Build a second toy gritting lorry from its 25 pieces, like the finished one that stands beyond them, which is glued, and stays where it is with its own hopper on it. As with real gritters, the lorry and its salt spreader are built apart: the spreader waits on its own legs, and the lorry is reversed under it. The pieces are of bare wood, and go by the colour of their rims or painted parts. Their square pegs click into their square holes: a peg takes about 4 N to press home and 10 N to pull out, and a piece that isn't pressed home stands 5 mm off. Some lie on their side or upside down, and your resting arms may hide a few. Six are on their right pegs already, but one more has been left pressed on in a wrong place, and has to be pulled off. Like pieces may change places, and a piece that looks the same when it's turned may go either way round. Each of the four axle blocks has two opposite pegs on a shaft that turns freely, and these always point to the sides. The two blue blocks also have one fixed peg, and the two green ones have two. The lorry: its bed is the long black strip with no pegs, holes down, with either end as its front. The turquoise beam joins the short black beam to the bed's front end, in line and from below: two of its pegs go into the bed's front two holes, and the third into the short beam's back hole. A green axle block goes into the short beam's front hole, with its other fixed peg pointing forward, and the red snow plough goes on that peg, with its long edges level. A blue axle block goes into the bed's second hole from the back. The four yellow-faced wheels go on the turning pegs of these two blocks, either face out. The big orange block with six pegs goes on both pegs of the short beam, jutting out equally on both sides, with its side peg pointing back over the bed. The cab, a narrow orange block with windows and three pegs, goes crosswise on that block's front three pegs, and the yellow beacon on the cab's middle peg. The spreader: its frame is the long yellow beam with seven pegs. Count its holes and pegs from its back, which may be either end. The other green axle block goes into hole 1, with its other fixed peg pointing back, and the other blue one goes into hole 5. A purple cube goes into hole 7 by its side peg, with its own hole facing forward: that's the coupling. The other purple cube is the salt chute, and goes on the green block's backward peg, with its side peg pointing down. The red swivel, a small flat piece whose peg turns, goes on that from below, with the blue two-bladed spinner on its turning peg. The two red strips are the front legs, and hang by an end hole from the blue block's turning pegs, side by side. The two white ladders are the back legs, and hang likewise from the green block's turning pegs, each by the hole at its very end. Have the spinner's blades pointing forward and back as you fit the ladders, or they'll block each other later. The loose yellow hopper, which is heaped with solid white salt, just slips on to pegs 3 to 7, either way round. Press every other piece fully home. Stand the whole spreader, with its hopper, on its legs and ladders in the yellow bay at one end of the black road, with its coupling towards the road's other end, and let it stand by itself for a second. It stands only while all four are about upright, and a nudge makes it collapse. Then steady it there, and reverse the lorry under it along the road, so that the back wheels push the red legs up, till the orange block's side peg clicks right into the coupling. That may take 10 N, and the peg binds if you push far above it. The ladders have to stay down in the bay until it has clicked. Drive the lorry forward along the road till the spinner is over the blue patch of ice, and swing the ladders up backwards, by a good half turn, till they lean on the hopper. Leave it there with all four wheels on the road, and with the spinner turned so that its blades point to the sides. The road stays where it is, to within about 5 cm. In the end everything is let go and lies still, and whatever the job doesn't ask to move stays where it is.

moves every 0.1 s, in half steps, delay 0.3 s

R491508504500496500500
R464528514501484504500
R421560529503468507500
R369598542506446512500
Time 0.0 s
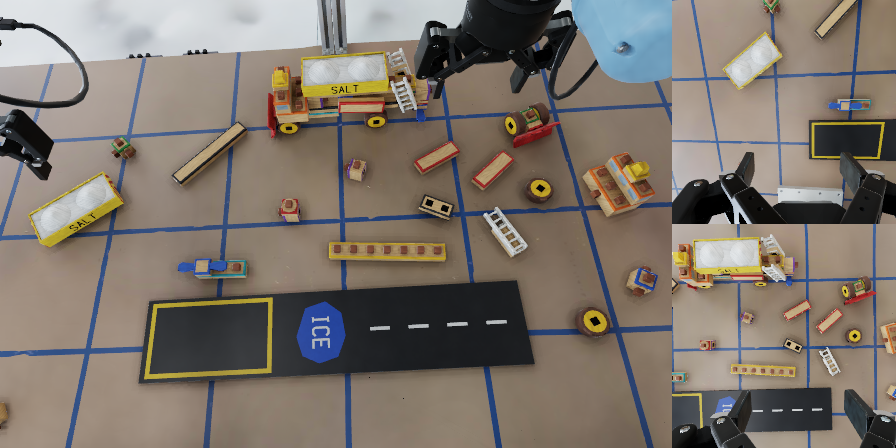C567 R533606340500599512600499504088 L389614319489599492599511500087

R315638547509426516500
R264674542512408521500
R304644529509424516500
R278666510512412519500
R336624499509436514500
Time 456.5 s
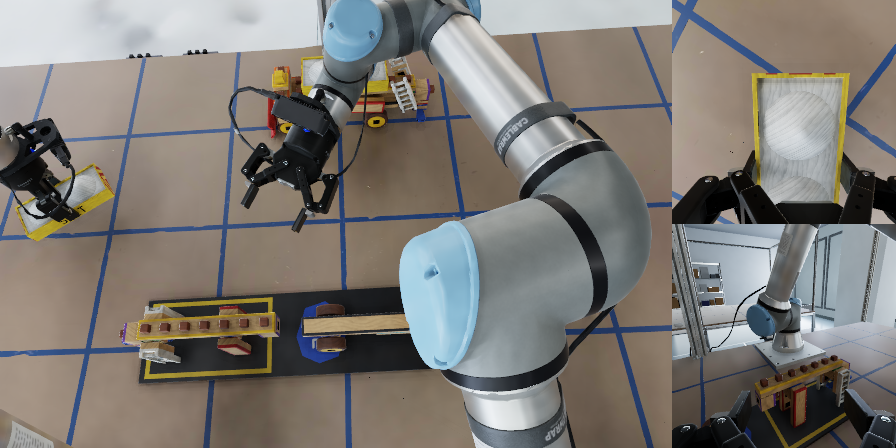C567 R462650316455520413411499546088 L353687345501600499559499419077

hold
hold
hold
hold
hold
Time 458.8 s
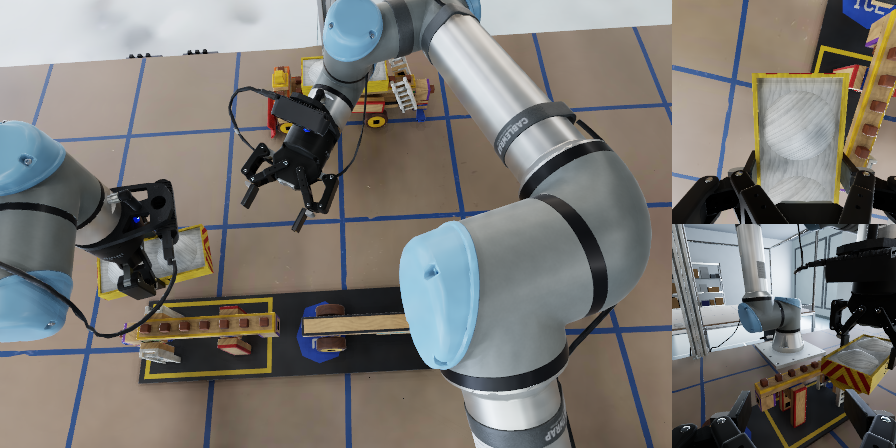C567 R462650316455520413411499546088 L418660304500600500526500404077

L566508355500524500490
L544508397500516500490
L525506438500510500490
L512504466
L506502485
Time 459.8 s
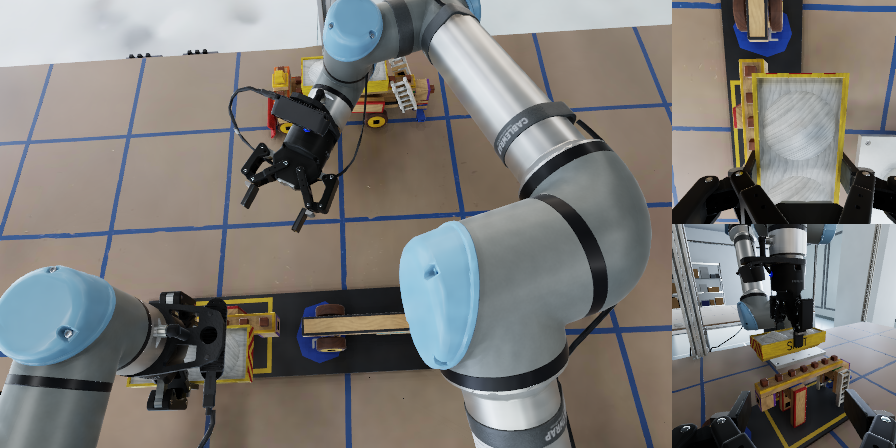C567 R462650316455520413411499546088 L438659269500600500505500400077

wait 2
L506500518
L521506558
L537514597
L541518606
L535518586
L523512559
L515508534
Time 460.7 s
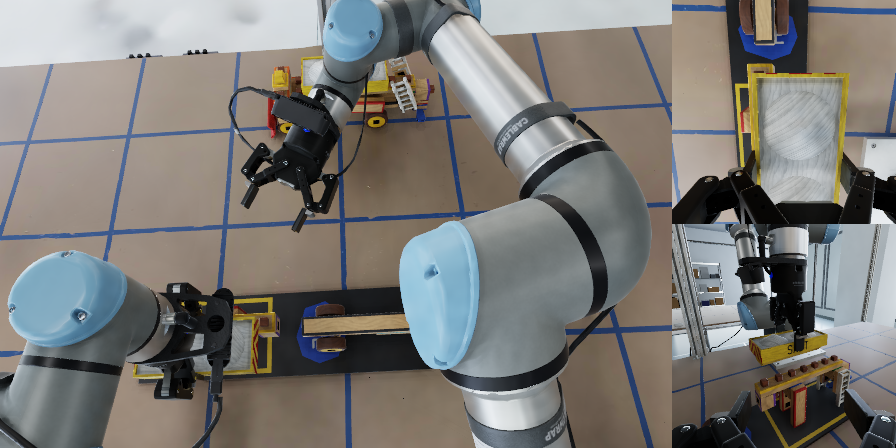C567 R462650316455520413411499546088 L440660273500600499505499400077

L508504518
L504500509
L503500505
hold
hold
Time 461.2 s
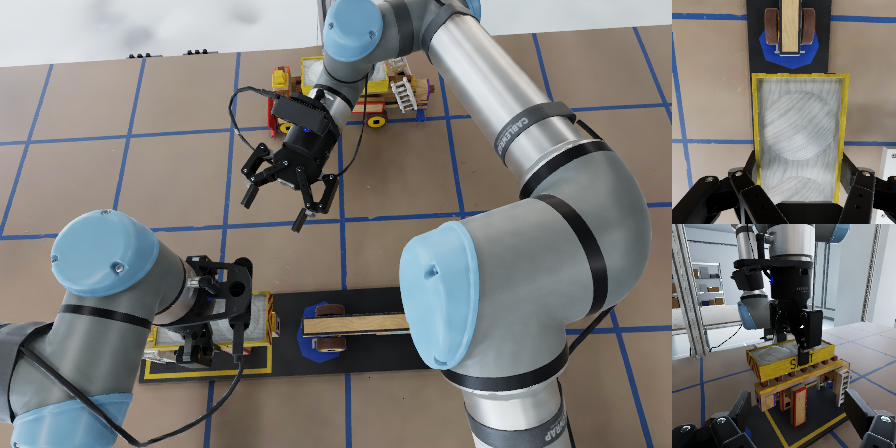C567 R462650316455520413411499546088 L444662282500600499505499400077

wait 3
L498500500
L498502500
L498504500
L498506500
L498508500
L498508500
L500510500
L500510500
L500510498
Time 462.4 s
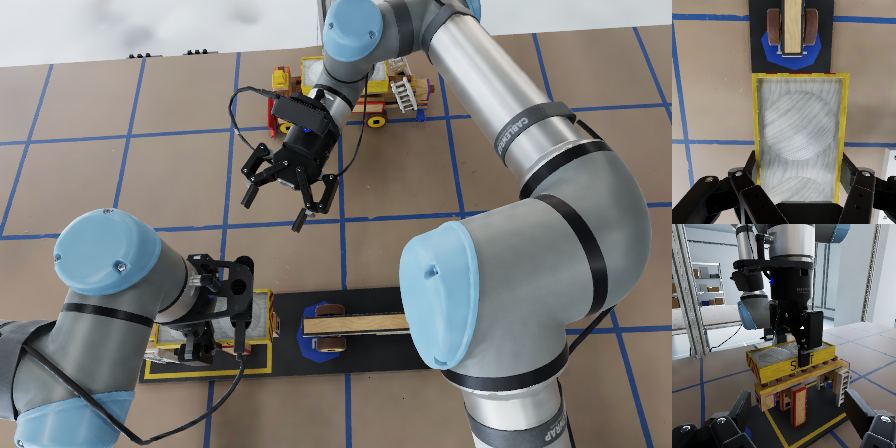C567 R462650316455520413411499546088 L444662282500600500505500400077

L500510498
L500510498
L500508498
L500506500
L500504500
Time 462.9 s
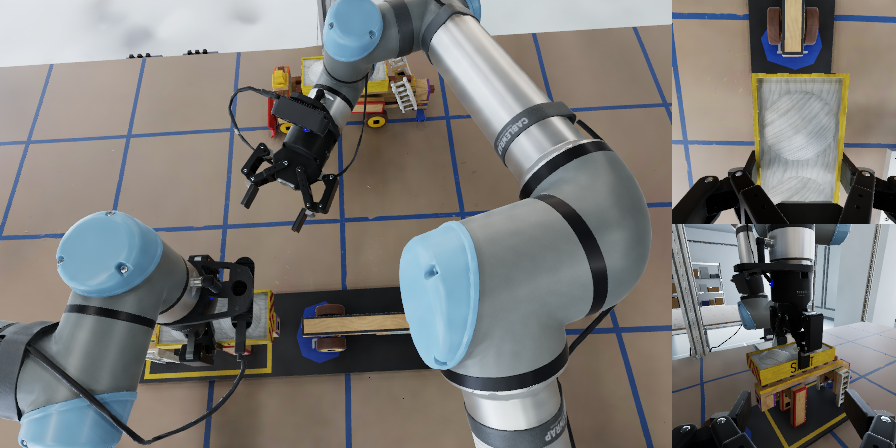C567 R462650316455520413411499546088 L444663282500600500505500400077

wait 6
L500500500
L500502500
L498504500
L498506500
L498508500
L500508500498500500490
L500506500
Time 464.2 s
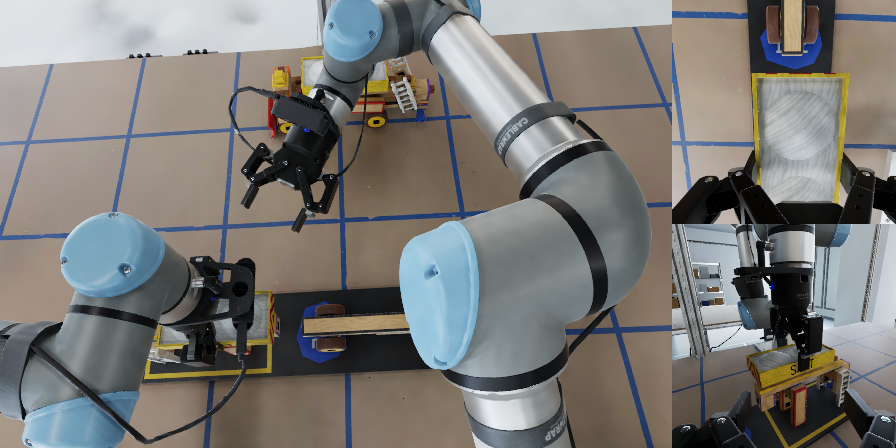C567 R462650316455520413411499546088 L444664282500600500505500400077

L500506500
L500504500
hold
hold
hold
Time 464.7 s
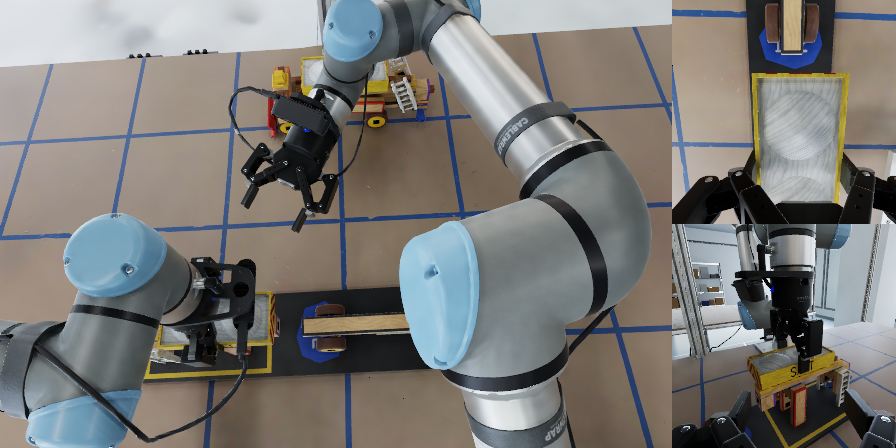C567 R462650316455520413411499546088 L444665282500600499505499400077

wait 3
L500500500500500502514
L500500500500500502510
L500496500500500502510
L500490500500500500510
L500482500500500500509
L500476500
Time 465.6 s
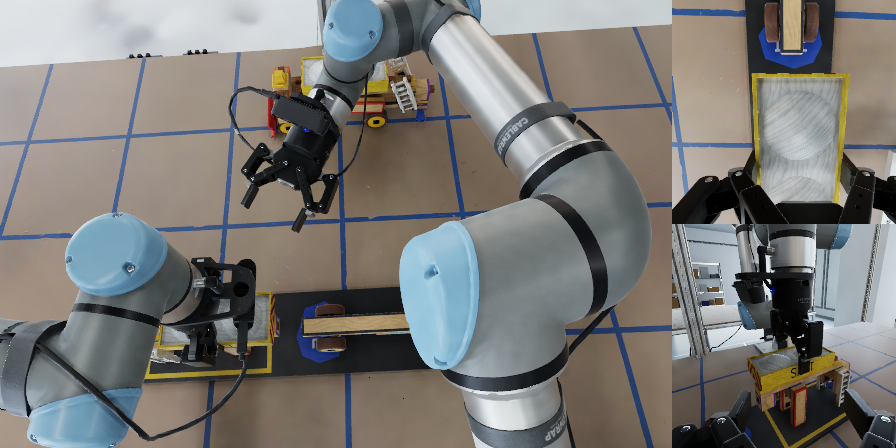C567 R462650316455520413411499546088 L444666282500600499505499400078

L500468500
L500462500
L500458500
L500454500
L500454500
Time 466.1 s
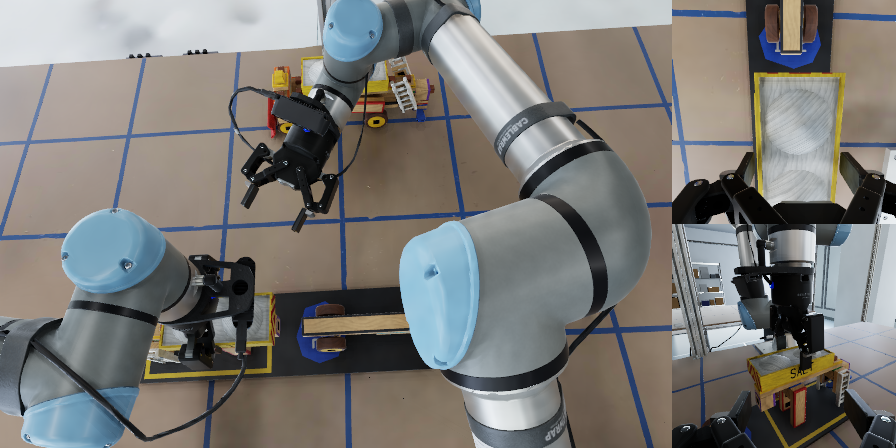C567 R462650316455520413411499546088 L444663282499600499505499400087

L500454500
L500452500500500500467
L500452500500500500467
L500452500500500500467
L500452500
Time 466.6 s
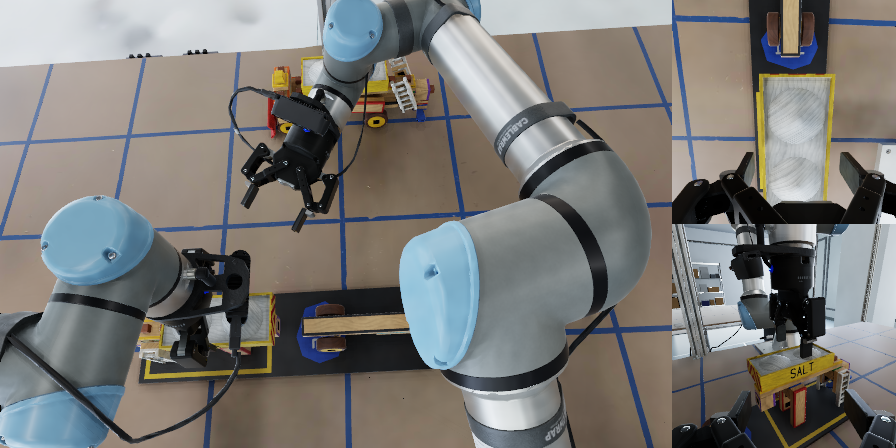C567 R462650316455520413411499546088 L444657282499600499505499400087

L500456498500500500483
L500462498
L500470498
L500476500
L500484500
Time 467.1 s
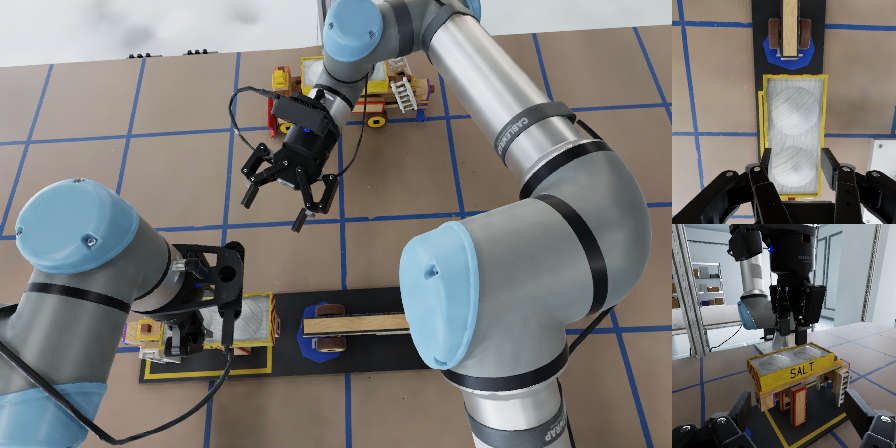C567 R462650316455520413411499546088 L444650282499600498505498400054

L502490500
L500494500
L500496500
hold
hold
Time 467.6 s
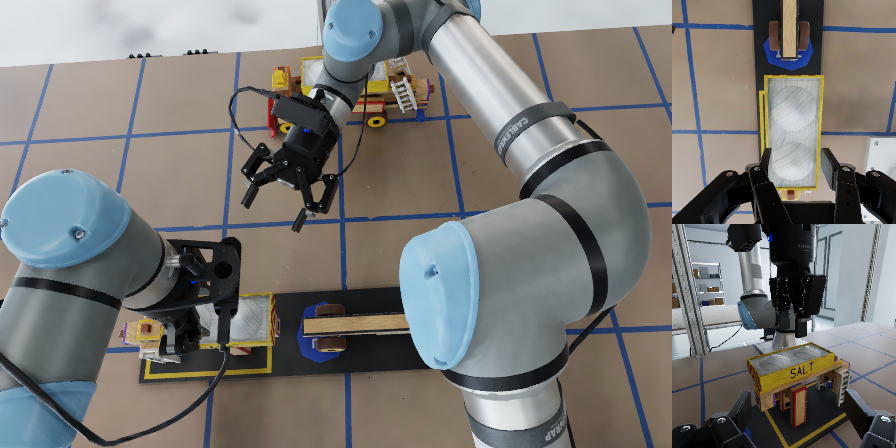C567 R462650316455520413411499546088 L444647282499600498505498400054

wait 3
L494504501500500498500
L473512502497500493500
L444522501497500487500
L414534501494500480500
L390542497496500474500
L376548494497500469500
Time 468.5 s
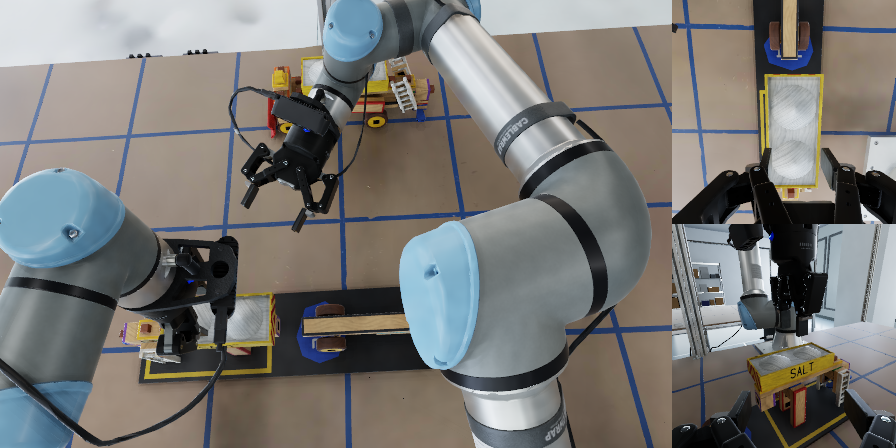C567 R462650316455520413411499546088 L443647282500600499505499400054

L373550489502500466500
L381548489506500466500
L398542489509500471500
L424532491509500478500
L450522493508500485500
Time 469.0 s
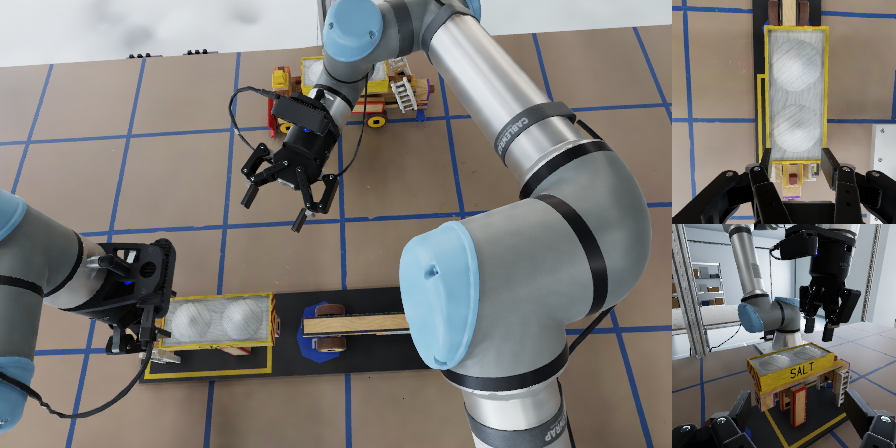C567 R462650316455520413411499546088 L427653282514599496505496400054

L472514496504500491500
L486508497
L495506497
L499504498
hold
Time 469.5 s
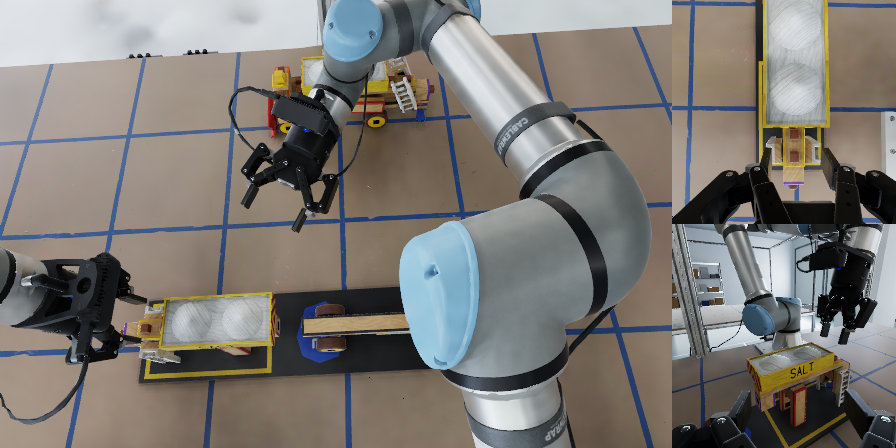C567 R462650316455520413411499546088 L416657281524597500504499400054

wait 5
R515506497502496500500
R554518490508486500500
R610540476518474500500
R675560465529460499500
R733580453538446496500
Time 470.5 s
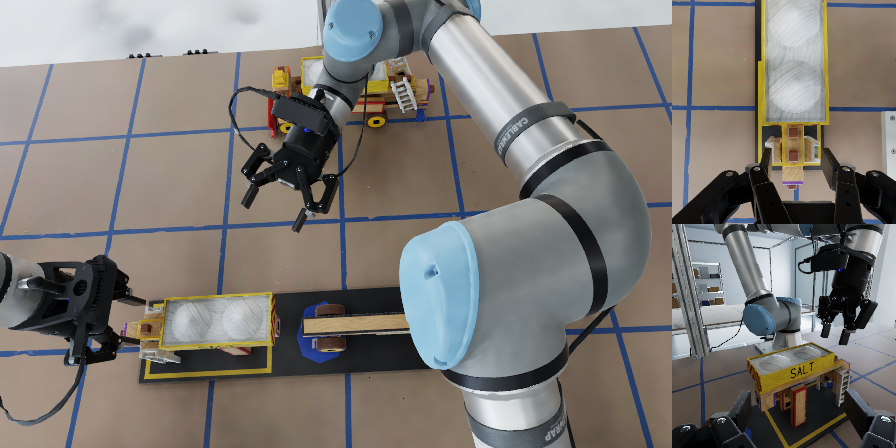C567 R462650316455520413411499546088 L415658281525597500504499400054

R696568461531456497500
R723578457534450494500
R736582456535448492500
R751584455536446488500
R697564466529456490500
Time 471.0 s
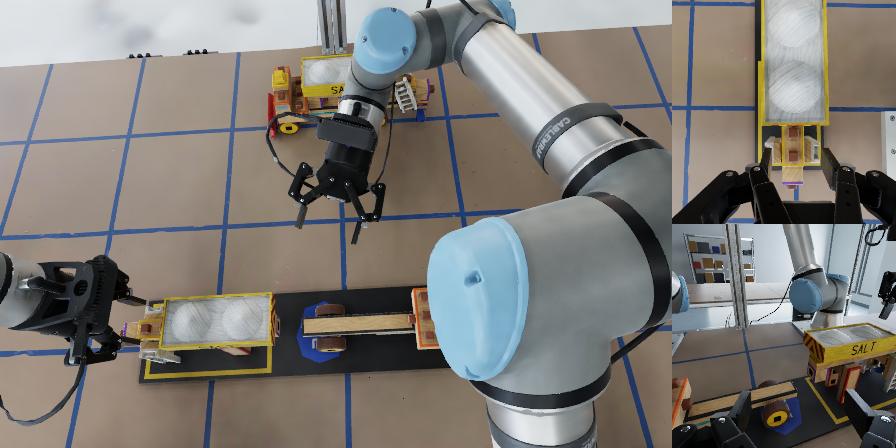C567 R487659311473532409404495527088 L415658281525597500504499400054

R676556469525462489500
R633540477519470490500
R592526484514480493500
R558516491509488496500
R530508495504494499500
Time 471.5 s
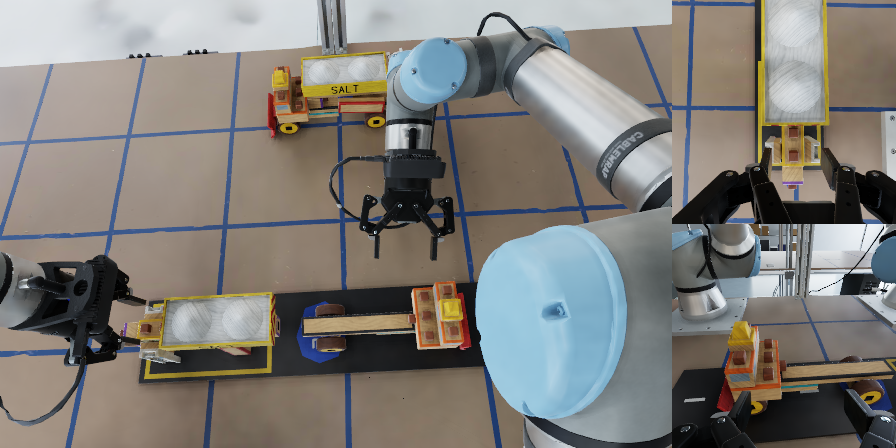C567 R519670306497548412400498502088 L415658281525597500504499400054

R515504497
R507500497
hold
hold
hold
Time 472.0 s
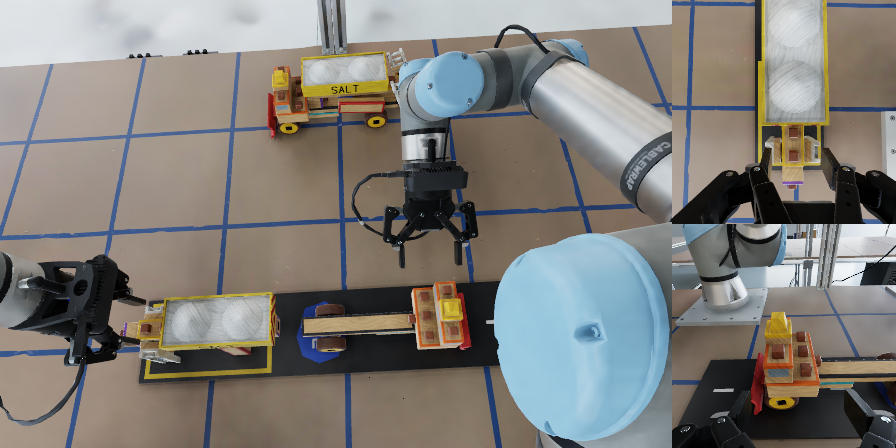C567 R528673304504552414400500495088 L415658281525597500504499400054

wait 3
R498502500 L500502500
R499504498 L500504500
R500508492 L500512500
R501514488 L500520500
R500518482 L500528498
R501522478 L500534498500498500500
R501520478 L500532498
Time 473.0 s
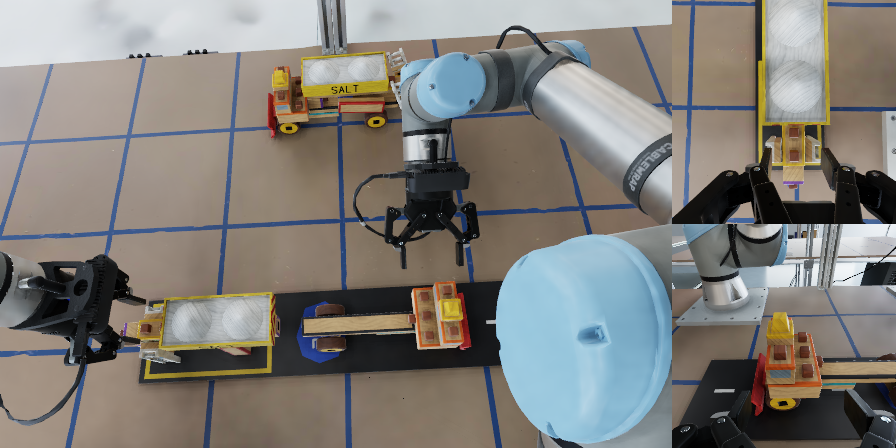C567 R528673304504552414400500495088 L415658281525597501504499400054

R501520478 L500532498
R501520478 L500532500
R501518480 L502530500
R500514484 L502524500
R500514484 L502522499
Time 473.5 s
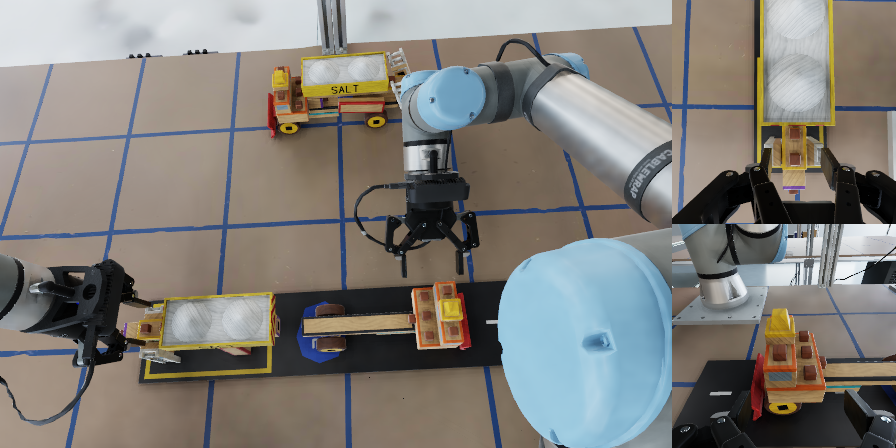C567 R528676301504552414400500495088 L415663281525597501505500400054

R499512485 L502520499
R499512485 L502520499
R499510485 L502520499
R501508488 L500516498
R500506490 L500516498
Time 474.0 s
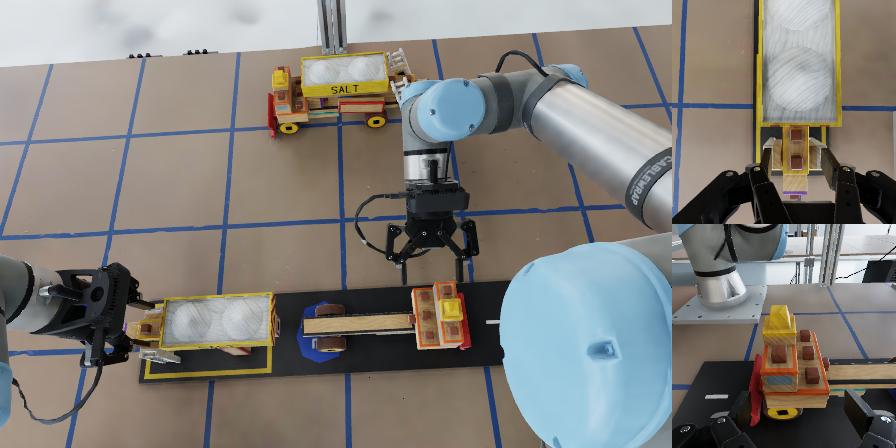C567 R528678298504552414400500495088 L415666281525597501505500400054

R500506490 L500514498
R500506490 L500514498
R500506490 L500514498
R500506492 L500512498
R500506492 L500512498
